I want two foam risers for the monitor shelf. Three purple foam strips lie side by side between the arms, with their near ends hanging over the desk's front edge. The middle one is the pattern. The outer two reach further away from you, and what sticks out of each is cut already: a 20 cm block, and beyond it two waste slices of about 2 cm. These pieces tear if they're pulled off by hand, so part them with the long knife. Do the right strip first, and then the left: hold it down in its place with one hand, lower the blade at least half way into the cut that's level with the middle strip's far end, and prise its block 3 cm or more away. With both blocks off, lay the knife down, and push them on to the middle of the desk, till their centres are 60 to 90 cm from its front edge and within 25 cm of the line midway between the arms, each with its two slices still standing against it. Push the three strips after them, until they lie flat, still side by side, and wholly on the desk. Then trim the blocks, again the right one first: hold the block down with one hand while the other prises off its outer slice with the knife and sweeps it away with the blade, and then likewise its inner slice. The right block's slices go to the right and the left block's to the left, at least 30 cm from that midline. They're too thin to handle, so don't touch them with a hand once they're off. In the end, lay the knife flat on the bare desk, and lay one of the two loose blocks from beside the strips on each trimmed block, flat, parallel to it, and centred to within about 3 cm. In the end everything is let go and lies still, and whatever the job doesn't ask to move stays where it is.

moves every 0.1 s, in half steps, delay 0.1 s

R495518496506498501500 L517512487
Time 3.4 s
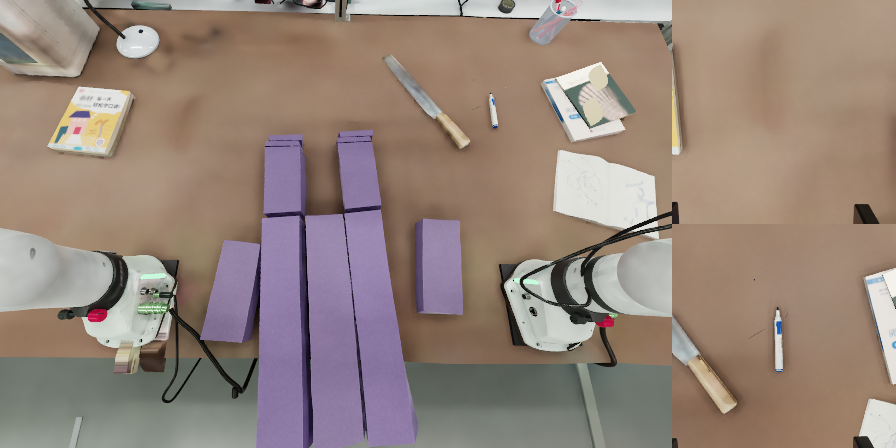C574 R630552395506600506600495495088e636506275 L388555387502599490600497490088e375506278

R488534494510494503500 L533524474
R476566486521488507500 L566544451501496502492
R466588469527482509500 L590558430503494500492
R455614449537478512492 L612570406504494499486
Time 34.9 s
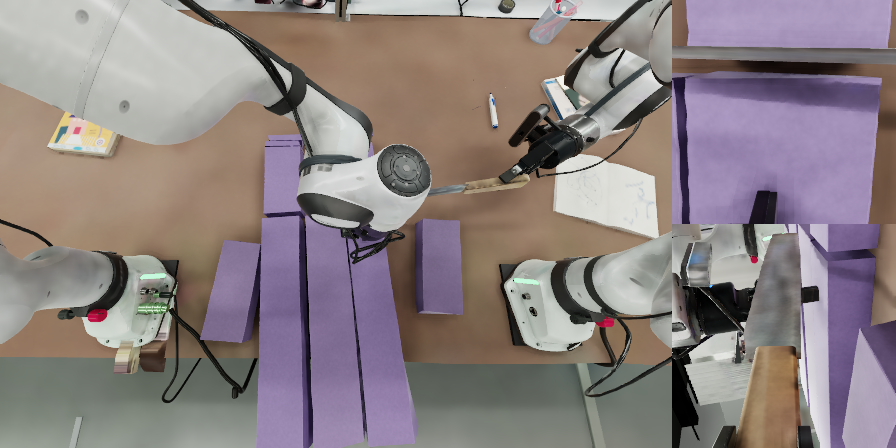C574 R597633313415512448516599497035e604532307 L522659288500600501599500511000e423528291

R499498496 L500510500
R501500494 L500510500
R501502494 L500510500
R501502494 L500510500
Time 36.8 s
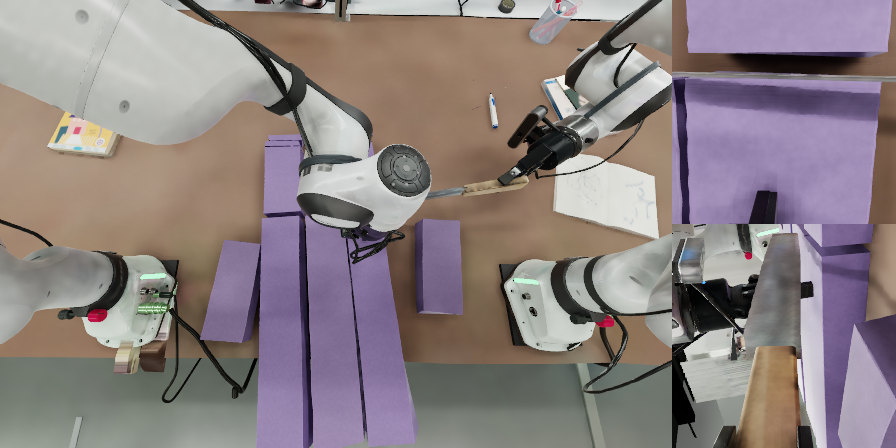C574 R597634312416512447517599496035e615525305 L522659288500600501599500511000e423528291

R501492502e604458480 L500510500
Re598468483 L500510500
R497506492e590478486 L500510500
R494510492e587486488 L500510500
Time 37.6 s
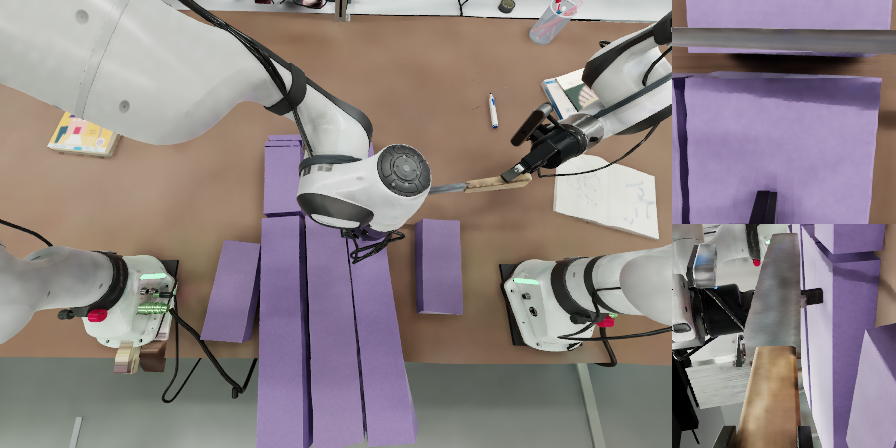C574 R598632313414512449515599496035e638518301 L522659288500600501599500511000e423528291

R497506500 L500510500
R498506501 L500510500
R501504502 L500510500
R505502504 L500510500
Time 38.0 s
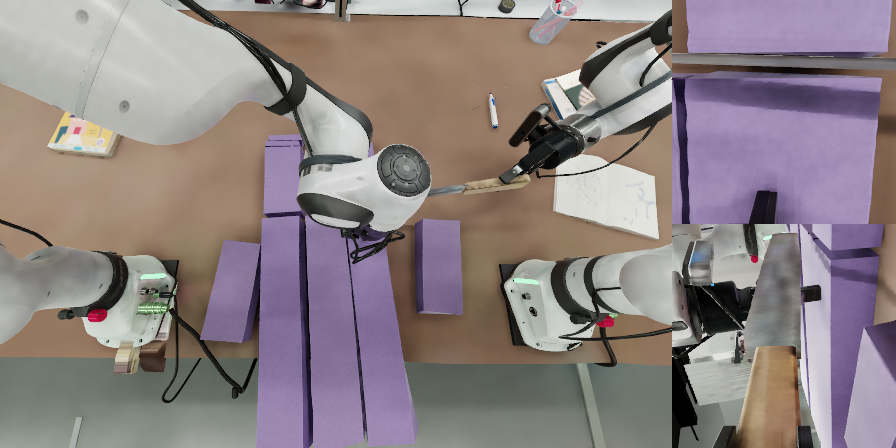C574 R597632312415512448516599497035e639518301 L522659288500600501599500511000e423528291

R505502504 L500510500
R504502505 L500510500
L500510500
L500510500
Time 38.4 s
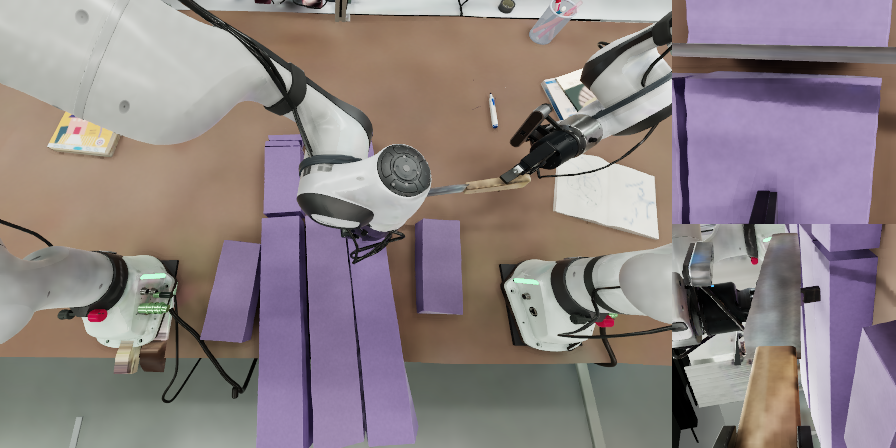C574 R597632312415512449516599496035e639518301 L522659288500600501599500511000e423528291

L500510500
L500510500
L500510500
L500510500
L500510500
R502502503500498500490 L500510500
R502502503500498497490 L500510500
R504502502 L500510500
R504502502500496497490 L500510500
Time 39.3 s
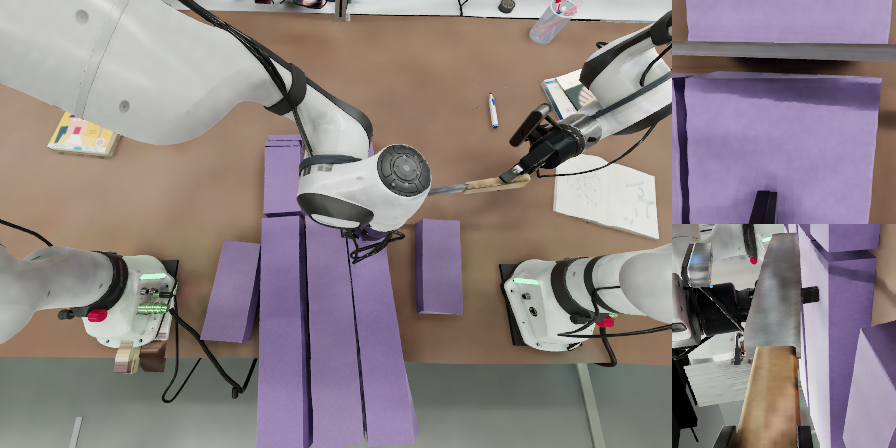C574 R598633313415512448516599497035e639518301 L522659288500600501599500511000e423528291

R506504501 L500510500
R506504501503496498490 L500510500
R503504500 L500510500
R503504500503496498490 L500510500
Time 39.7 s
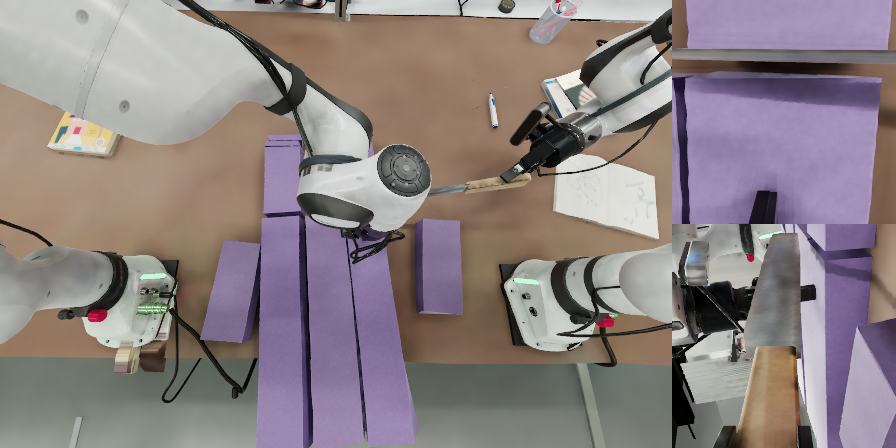C574 R598633313416513447517598497035e639518302 L522659288500600501599500511000e423528291

R503504500 L500510500
R502504499 L500510500
R500512497 L500510500
R500522497 L500510500
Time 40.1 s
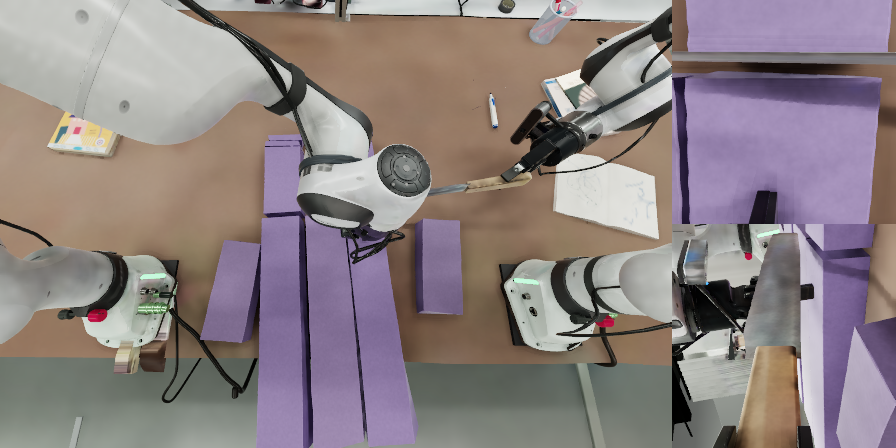C574 R599633314416514447517598498035e639518302 L522659288500600501599500511000e423528291

R499532496 L500510500
R498540497 L500510500
R498554497 L500510500
R497566500 L500510500
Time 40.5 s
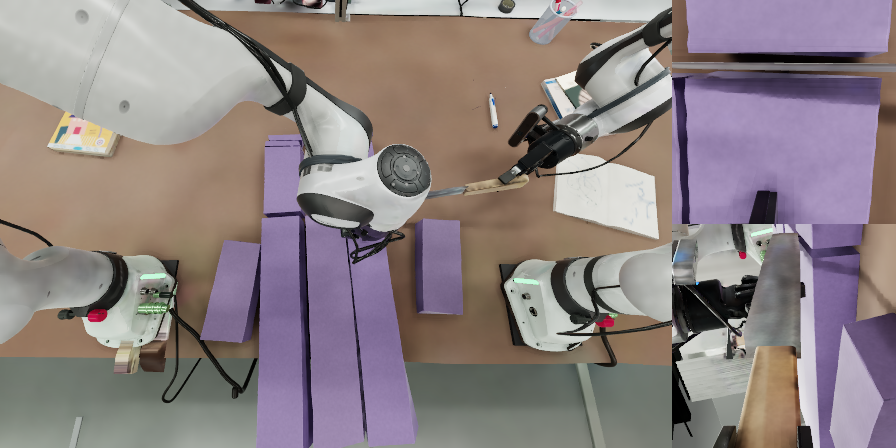C574 R599637313417514446519598497035e638521305 L522659288500600501599500511000e423528291

R496572501 L500510500
R495574504 L500510500
R494554505 L500510500
R491536507504504502490 L500510500
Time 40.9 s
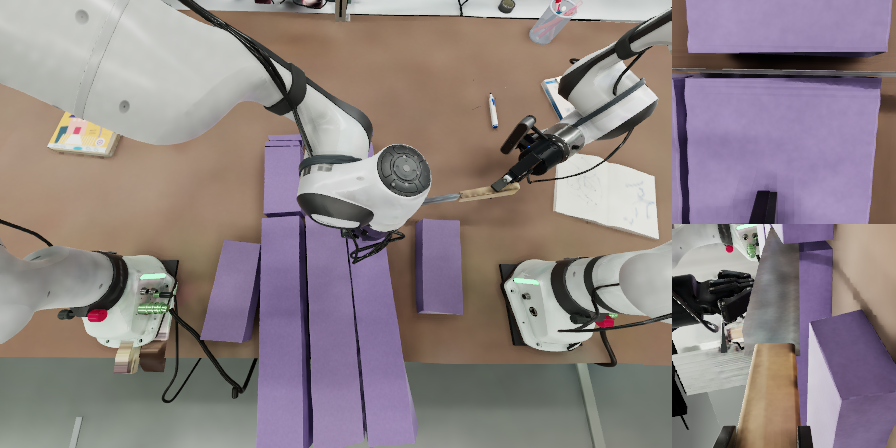C574 R600645312418515444519598497035e638525311 L522659288500600501599500511000e423528291

R489518519504506502490 L500510500
R488506530506506501490 L500510500
R486502541506508501490 L500510500
R485500549504508502490 L500510500
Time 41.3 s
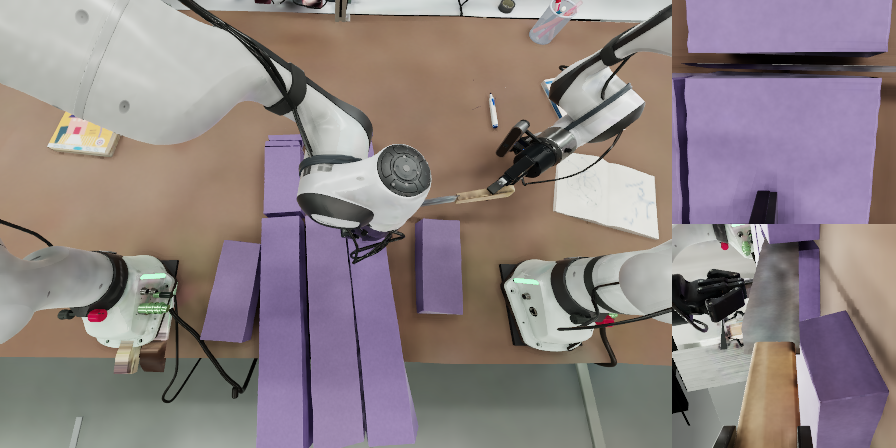C574 R600649314419515444519598498035e637529314 L522659288500600501599500511000e423528291

R482500559503508500490 L500510500
R482498565501508502490 L500510500
R481496570500508503490 L500510500
R481496570498508504490 L500510500
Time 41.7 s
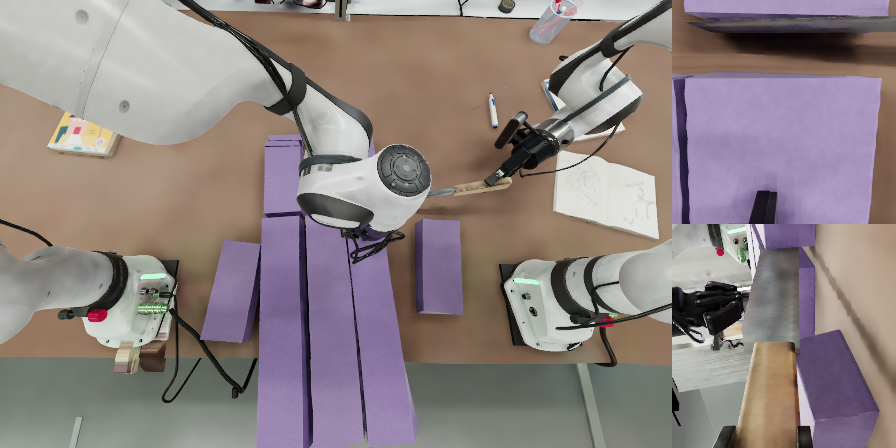C574 R599649320419517444520598500035e637530316 L522659288500600501599500511000e423528291

R481496570498508504490 L500510500
R483496569498510504490 L500510500
R483496563498510504490 L500510500
R486494557498510504490 L500510500
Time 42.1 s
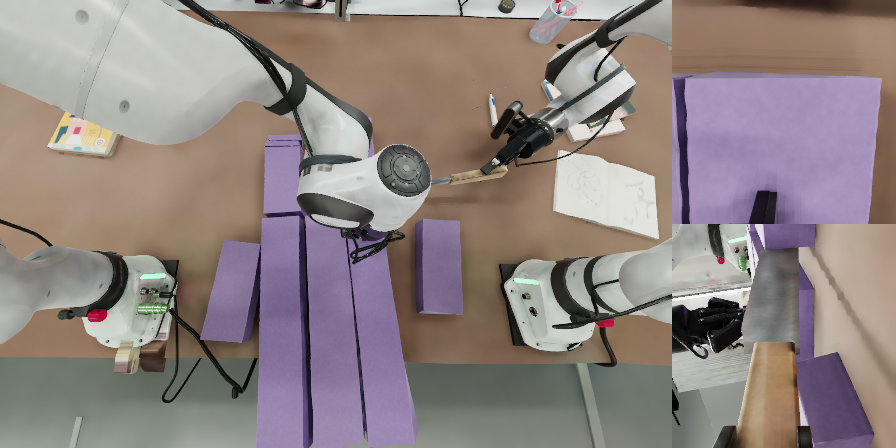C574 R598649328419517443520598500035e636532318 L522659288500600501599500511000e423528291

R487494543498510504490 L500510500
R489492531498510504490 L500510500
R490478513498510504490 L500510500
R490464497498510504490 L500510500
